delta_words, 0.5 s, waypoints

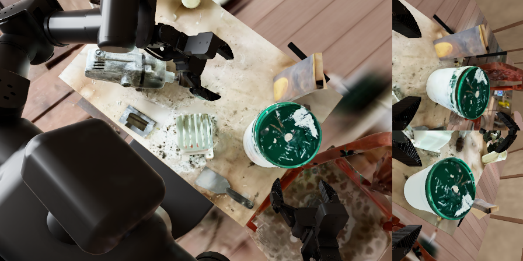R 267 773 -25, 4 66 75, 100 -2 -4, 105. L 84 773 244, 72 67 -21, -31 5 -95, 105. Camera 1017, 0 99 13, 100 0 0

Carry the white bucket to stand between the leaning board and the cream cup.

R right 2 up 1 away 10 tipnear 2 ccw 5 L right 52 up 1 near 33 cw 16 tipleft 2
